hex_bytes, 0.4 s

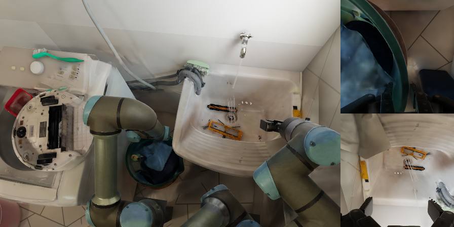R 278 781 253, 6 88 46, -99 -1 13, 88. L -239 1445 431, 24 96 -13, 18 9 98, 30. Camera 1929, -10 93 36, 99 11 0

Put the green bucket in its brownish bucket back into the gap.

8008008008008008000008018107F07EF803803FFD
